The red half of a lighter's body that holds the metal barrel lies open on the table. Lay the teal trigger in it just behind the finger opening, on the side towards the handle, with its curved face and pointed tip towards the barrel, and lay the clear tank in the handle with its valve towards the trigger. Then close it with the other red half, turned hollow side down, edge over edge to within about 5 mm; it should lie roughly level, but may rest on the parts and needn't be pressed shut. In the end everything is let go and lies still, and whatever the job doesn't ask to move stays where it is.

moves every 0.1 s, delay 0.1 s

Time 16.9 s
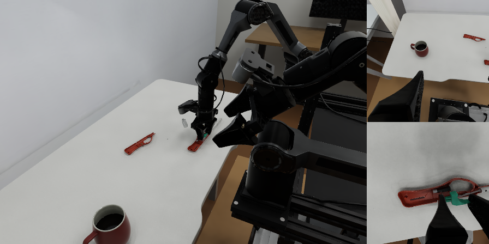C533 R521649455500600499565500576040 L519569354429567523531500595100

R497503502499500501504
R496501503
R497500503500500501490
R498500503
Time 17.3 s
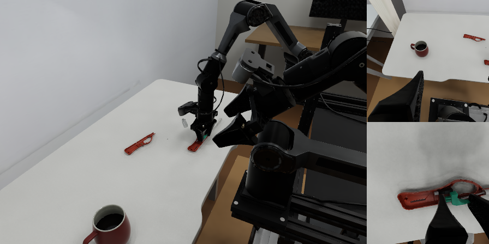C533 R521650455500600498565501576040 L519569354429567523531500595100

R498500503500500501504
R498500502
R499500502500500500490
R500500501500500500514
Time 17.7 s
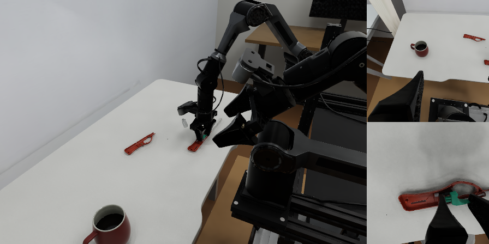C533 R520650455499600498565502576040 L519569354429567523531500595100

R501500501500500500510
R501500500500500500505
hold
hold
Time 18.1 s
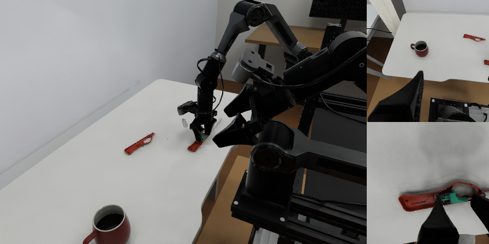C533 R520650455499600498565502576050 L519569354429567523531500595100

hold
hold
L496502503499502500460
L493504506498503499460
R501495501 L484509513496507498471
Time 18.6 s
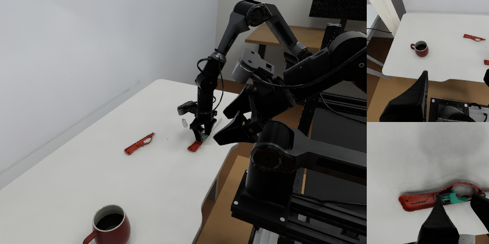C533 R520650455499600498565502576050 L518570354430567523531500595077

R502490501501499499500 L477513518494510498491
R500482503501496499484 L472517523493512497500
R498476504501492500484 L471518526493514497500
R497479508501485500493 L470518527493515497500
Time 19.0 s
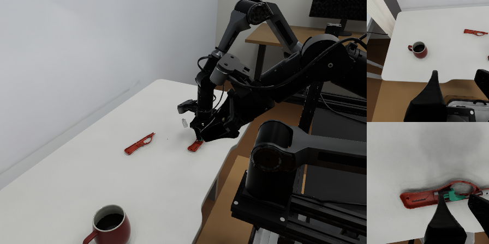C533 R520647455499600498564502577038 L511574358434572523539506592058

R496484511501480500500 L470518527494515497500
R496489513502476500500 L471519528494515497500
R495490513502474500500 L471519529495515497500
R494490513502473500500 L471519528496515497500
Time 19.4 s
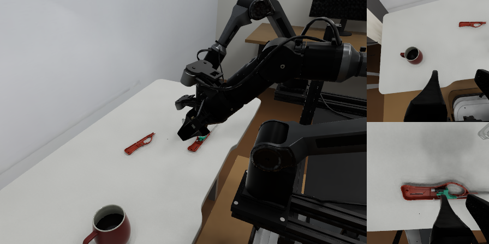C533 R519643458499600498547502588034 L502581367442577527554511583058

R493490513501473500500 L472520528496514497500
R491489512501474501500 L473520529497514497500
R489489512501474502500 L473519529497514497500
R489489511501474502500 L473517532497516497500
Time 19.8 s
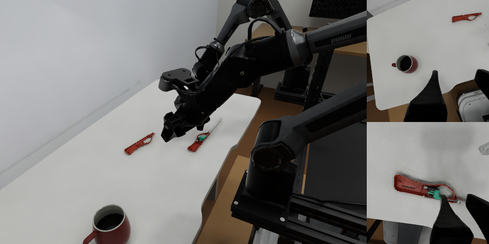C533 R518642462500600498520502598034 L494589375452582531567511573058

R489489511501473501500 L474517533497516497500
R489490512501473501500 L476518533498516497500
R489490512502474501500 L477519533498516497500
R490491512502474501500 L479519534498517496500
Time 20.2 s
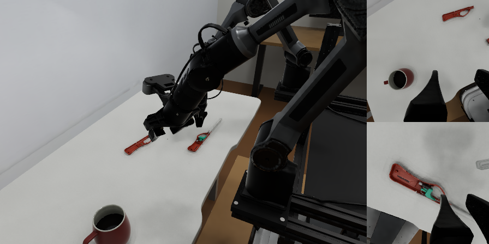C533 R515640466500600498491502600034 L486596385464586535579509560058

R491491512502474501500 L481520535498518496500
R491492512501473501500 L482521535498518496500
R490492513501473501500 L484522535499519496500
R490492513501474501500 L487522535499519495500
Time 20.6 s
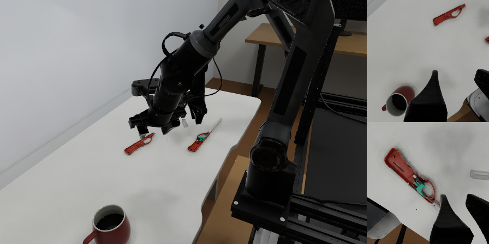C533 R513639470501600498463502593034 L479603395474589538589507544058

R490493513501474501500 L489522536499520495500
R491494512501474501500 L491523537499520495500
R491495512502473501500 L491523536499521495500
R492496513502473501500 L492523536499521495500
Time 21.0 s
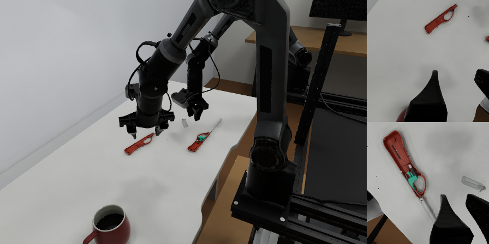C533 R511638473500600498438502579034 L473611405486590540597504525058

R493497513502474500500 L492523536500522495500
R493499514502474500500 L494524536500523496500
R493499514502474499500 L495524535500523496500
R493500514502474499500 L496523535500524496500
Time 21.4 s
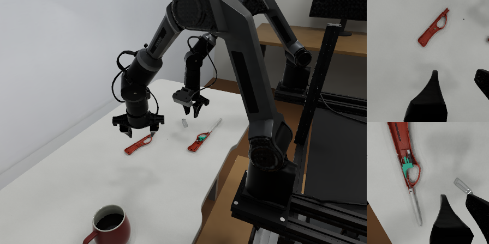C533 R509638477499600499418500558034 L468619417498591542600500504058

R494500513502474499500 L496523535500524497500
R494500513502474499500 L496523535501525497500
R494501513502474499500 L497523535501525497500
R494501514502474499500 L497523535502526497500
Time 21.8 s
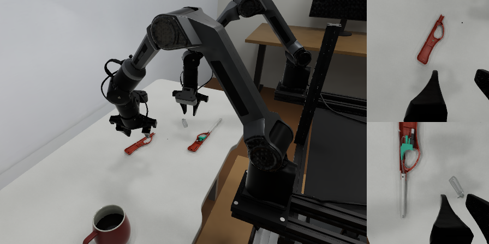C533 R507638481500600499405500532034 L464627428510590541598498479058

R494501514501475499500 L499521532502525498500
R496500510501482499500 L502514523501518498500
R497500509501484499500 L504512519501516498500
R497500507501486499500 L503510518502515499500
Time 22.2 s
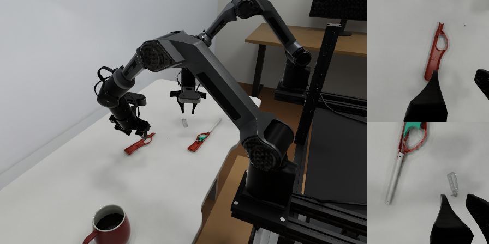C533 R505639484500600500400500508034 L461634437520589540591498458058

R497500507501486499500 L503510517502515499500
R497500507501488499500 L505509515501513499500
R498500505501492499500 L506505510501510498500
R498500505501494499500 L506504509501509498500
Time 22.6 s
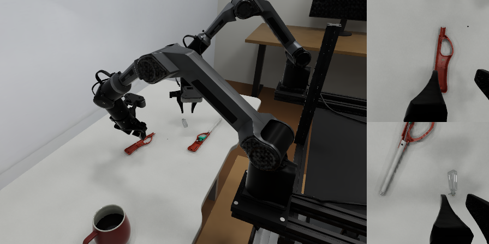C533 R504639486500600500400500494034 L460637442525589539585500447058

R498500505501494499500 L506504508501508499500
R498500505501494499500 L505504509501508499500
R498500505501493499500 L506504509501508499500
R498500505501493499500 L506504509501509499500
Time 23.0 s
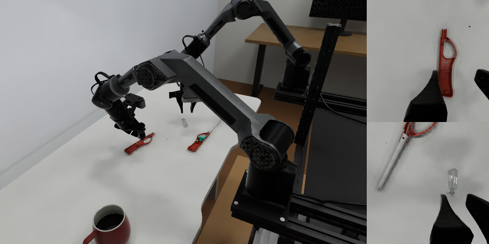C533 R504639486500600500401500488034 L459639444527588539581501442058

R499499505501494499500 L506504508500508499500
R499499504501496499500 L507503505500506498500
R499499503 L508501503500504498500
R499499503 L508500502500503498500
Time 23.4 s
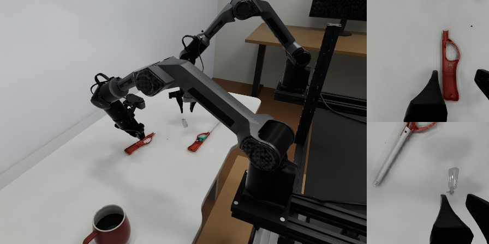C533 R503639487500600500402500483034 L458640446529588538578501438058

R500499502 L507499502500503499500
R500499502 L507499502
L507499502
L506499502
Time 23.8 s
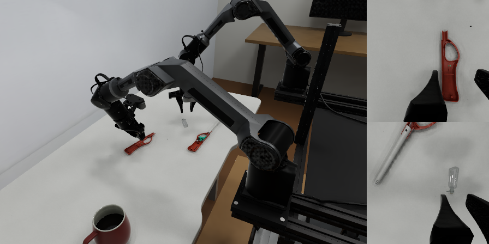C533 R503639487500600501402501482034 L459640446529588537578501437058

L504500501
L502500500
hold
hold
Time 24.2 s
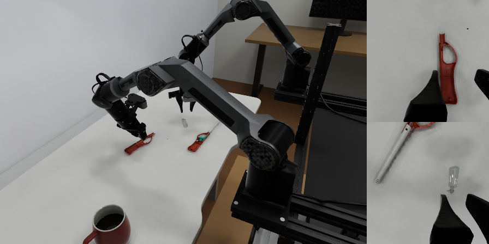C533 R503639488501600501402501482034 L460640446531588537576500435058

R499504496
R497508492500500501500
R496515488499499501500
R494519485
R493519484499498502500
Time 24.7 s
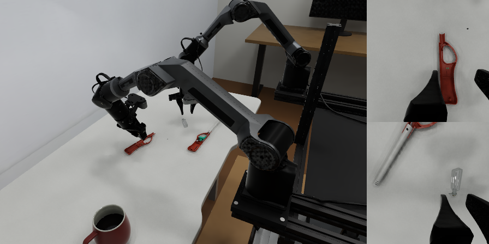C533 R504642487503600501402503481034 L460640446531588537576500435058

R494512487
R494509490
R494509492
R494509492
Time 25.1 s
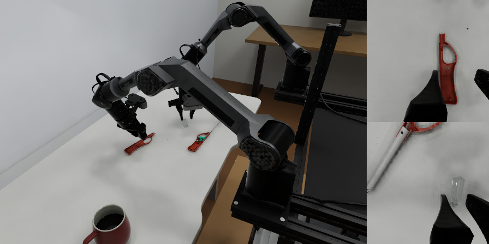C533 R503647484502600501402503479034 L460640446531588537576500435058

R495510492
R495507492
R496507493
R496507494
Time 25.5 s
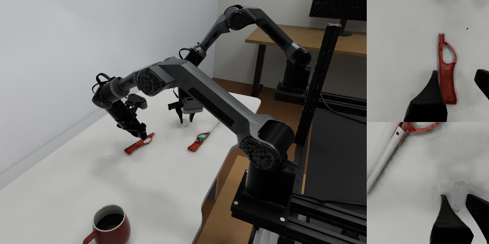C533 R503650484503600501402503479034 L461640446531588537576500435058

R496507495
R496505495
R496502495
R495500495
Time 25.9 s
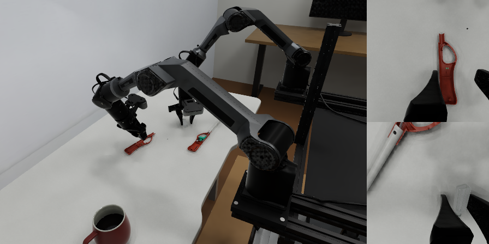C533 R503652483503600501402503479034 L461640446531588537576500435058

R495500495
R496500495499500502474
R497500496499500502474
R498500497500500501487
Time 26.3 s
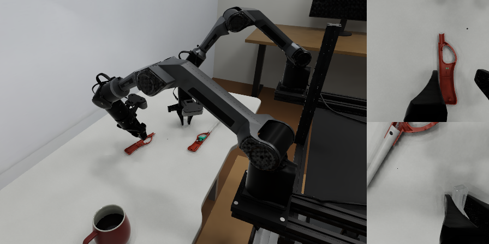C533 R502652483501600501402501479018 L461640446531588537576500435058

R500500498500500500494
R501500499500500500494
R501500499500500500494
R500500500
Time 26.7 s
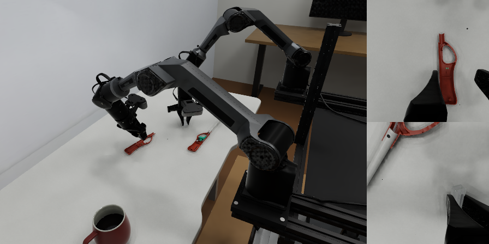C533 R502652482501600500402501479015 L460640446531588537576500435058

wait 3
R501495500
R502490500
R502478499
R501467499
R503459496500503499490
R506456493500505498490
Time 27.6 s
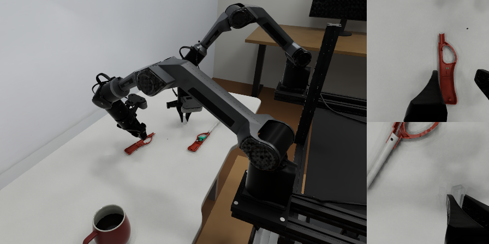C533 R501646482499600500402499479015 L460640446531588537576500435058

R508457489499507498490
R510458486499508498490
R512461482499510498490
R513463479499512498490
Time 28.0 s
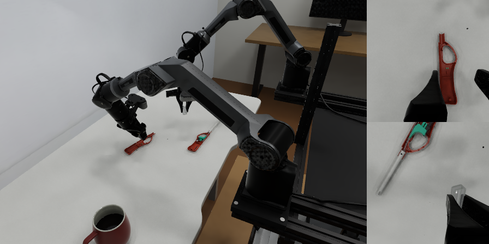C533 R501633478499600500401499486015 L460640446531588537576500435058

R515469474499516497490
R517474470499519497490
R518482466499521497490
R519486463499522498490
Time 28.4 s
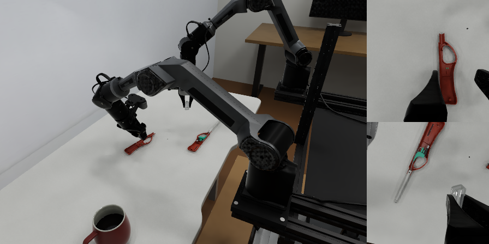C533 R504623469499600500400499503015 L460640446531588537576500435058

R518492463499522498490
R517496463499523499490
R516506466499521499490
R515513469499520499490
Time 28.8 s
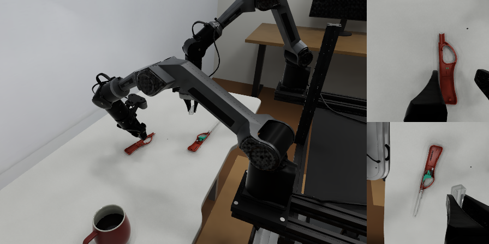C533 R509622457500600500404500527015 L460640446531588537576500435058

R512523476499516499490
R509529482499513499490
R507526489500508499490
R504523493500506499490
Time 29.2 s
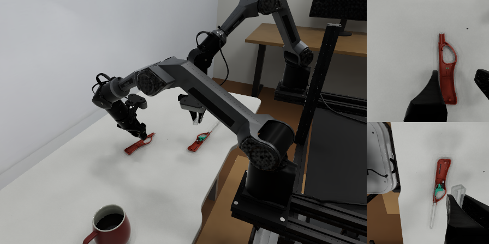C533 R513628448501600499410501543015 L460640446531588537576500435058

R502519495500504500490
R501517496500503500490
R501515496
R502512497
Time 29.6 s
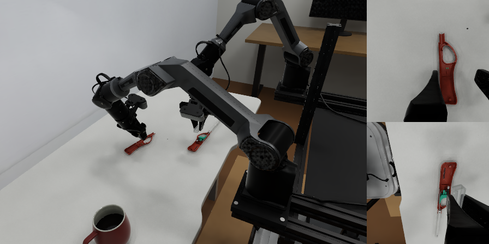C533 R514634447501600499412501547015 L460640446531588537576500435058

R500510498
R499509498501501501490
R499509498
R498509498
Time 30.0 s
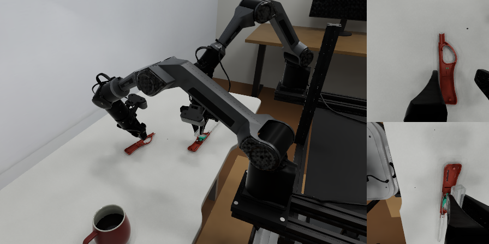C533 R515638446501600500412501548015 L460640446531588537576500435058

R497506499
R497503500
R496500500
R496499500
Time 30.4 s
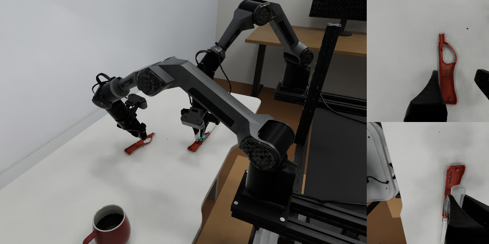C533 R515640445502600500413501549015 L460640446531588537576500435058

R496499500
R496500500
R497500500
hold
hold
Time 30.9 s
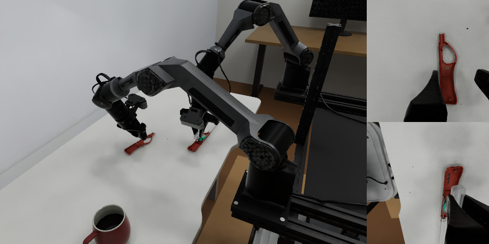C533 R514640445501600500413501548015 L460640446531588537576500435058

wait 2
R499503499 L501503503
R498506499 L503507506
R497512498500501501490 L506514511500500499500
R496514498 L510519514
R496514497 L512521515500501498500
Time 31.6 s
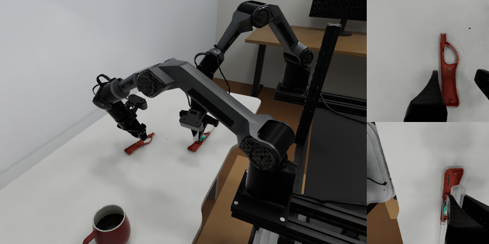C533 R514642445500600500413500549015 L461642447531588537576501435058

R497509498 L510514511
R498507498 L507512509
R499507498 L506510508
R499507497499501500490 L505511508
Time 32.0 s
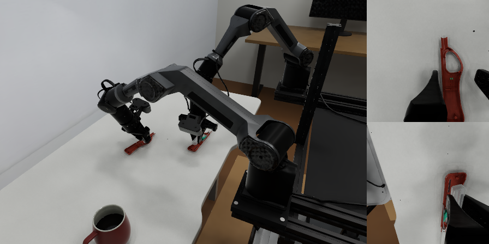C533 R513646444500600500413500549015 L463646450532587537575500434058

R500507498 L506511508
R500505498 L506509507
R500505497 L505509506
R501505497 L505510507
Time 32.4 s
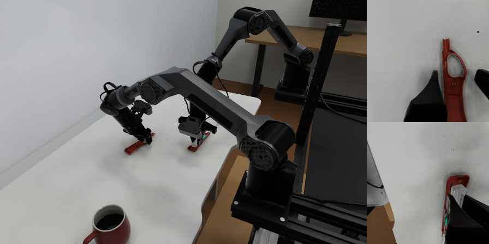C533 R513648444500600500413500549015 L464649451532587537575500434058

R501505497 L505510506
R501503498 L504508505
R501502499 L504505504
L503503504
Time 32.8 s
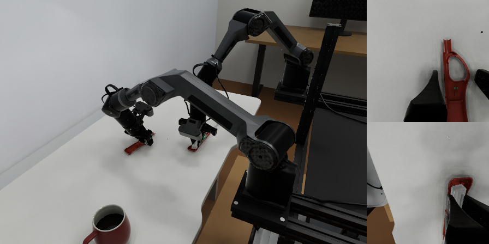C533 R513650444500600500413500549015 L465651452532587537575500434058

L503502503
L503502503
L503502503
L502502503
L501502502
R501500499499500500514 L501501500500500499471
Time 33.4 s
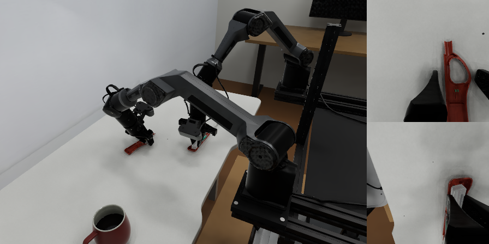C533 R513650443499600500413499549015 L465652453532587537576500435058

R501500500499500500510 L501500500500500499471
R501500500500500500506 L501500499500500499484
L500500499500500499492
R502500501 L501500499500500499492
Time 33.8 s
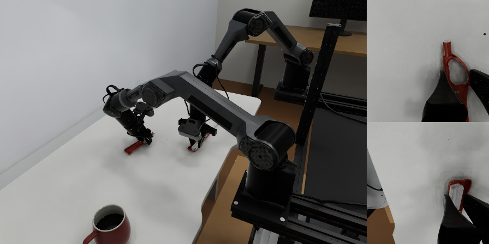C533 R512650443499600499413500550024 L465652453532587537576500435038

L501500499500500499492
hold
hold
hold
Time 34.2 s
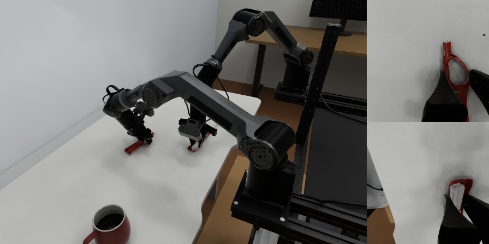C533 R513650443499600499413500550024 L466652453533587537576499435038

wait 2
R501495501 L500495498
R501490501 L500489498499501500490
R500479503500500503526 L502479499499499499490
R498469504499500507526 L503470501499497498490
R498462509497501513514 L506470501499492494490
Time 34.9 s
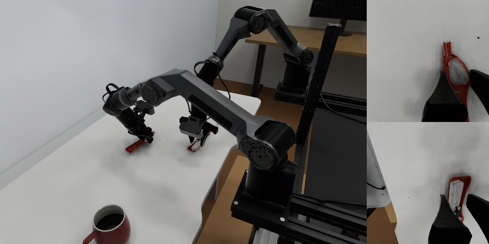C533 R514647444498600499413499550043 L467649453534587537576497435038

R498460512496502518500 L510474502498488490490
R498459512493502522500 L515479503497484487490
R499460510491501523500 L516482503496482485490
R500460508489500523500 L516482503496481485490
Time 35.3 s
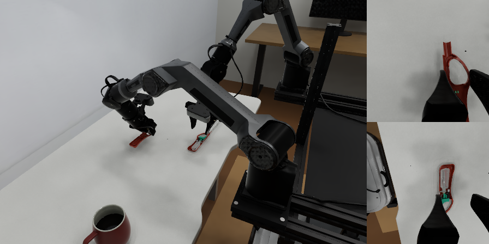C533 R516634447481598495415486551050 L470642453538584539583487446038

R500460508487499523500 L517481504496481485490
R500460507485499522500 L517481504495481485490
R500460506484498521500 L516481504495481485490
R499460504483497520500 L516481504495482484490
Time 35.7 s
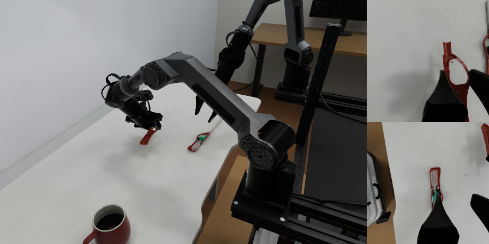C533 R518622450460590482419474553050 L475637454544579544589469467038

R499461502482496519500 L517481505495482484490
R498461501482495518500 L517481504495483484490
R497460501481495518500 L517481504495483484490
R496459502481494517500 L518481504494483484490
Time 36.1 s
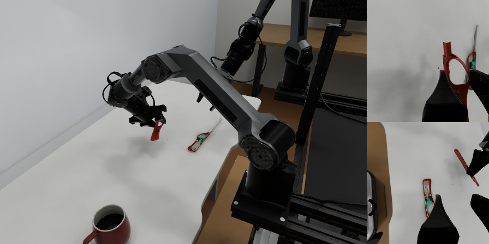C533 R519611451444575465423468555050 L480632455548573548587451488038

R497458502481493517500 L518480504494484484490
R498457504481492516500 L517480504494484483490
R499456506481492516500 L517480503494484483490
R502457509480491515500 L517480502494484483490
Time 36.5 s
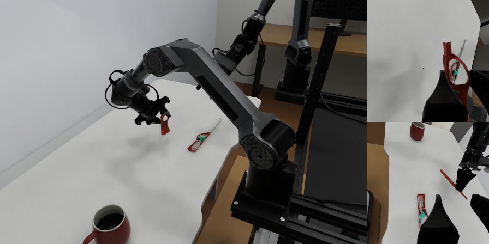C533 R518599453436556447424467556050 L484627455551568553576436509038

R504457510480490514500 L517481502493484483490
R507461511482490512500 L516480503493485483490
R509466510484491510500 L516481503493485483490
R506478506490494506500 L517480502493485483490
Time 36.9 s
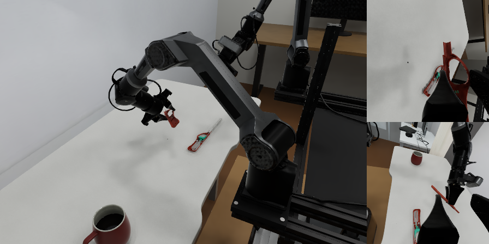C533 R519587456435535432424467556050 L489622455553562558559424528038

R502488503494497503500 L517481501493485483490
R500495501497499501500 L516481501493486482490
R498496502 L514481502493486482490
R498497502 L514481501493486482490
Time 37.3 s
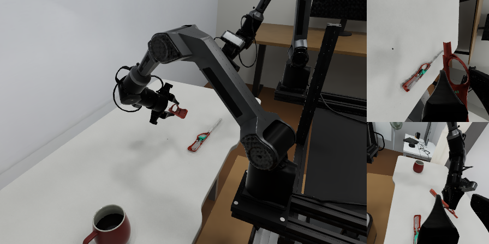C533 R520583457437528428423468555050 L493617455554557562536418544038

R498497502 L515481501493486482490
R498497501 L515481500493486482490
R498498501 L515482500493487482490
R498499501 L514482500493487482490
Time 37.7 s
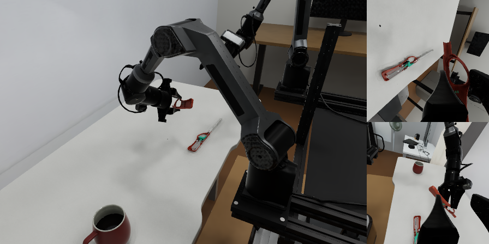C533 R520583457437527427423469556050 L496612455554551567510417555038

L514482500493487481490
L514482499493487481490
L514482499493487481490
L513482498493488481490
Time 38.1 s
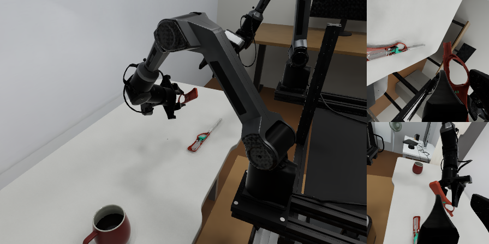C533 R520583458437527427423469556050 L500608454552546572483423561038

L513483498493488481490
L512483498493488481490
L512484498493488481490
L512484498493488480490
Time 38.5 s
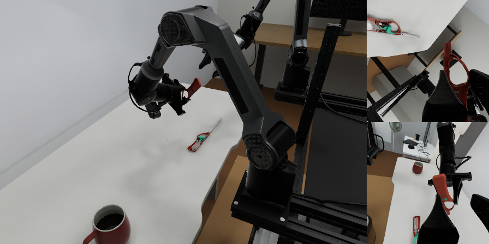C533 R520583458437527427423469556050 L503603453550541576458435563038

L512485497493489481490
L510488498495493486490
L509489498496494488490
L508489498497494489490
